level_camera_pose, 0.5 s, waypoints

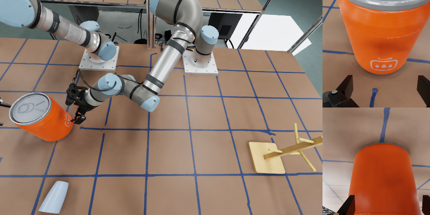R -663 662 310, 73 68 8, -12 1 99, 88. L -381 670 336, -73 68 -8, -12 -1 99, 88. Camera 817, 5 87 50, 100 -6 0
R334665328573568508488501599088 L405668334427568492488499599088

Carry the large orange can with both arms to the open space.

R334667328574567507490500600088 L403668334427568493490499600089
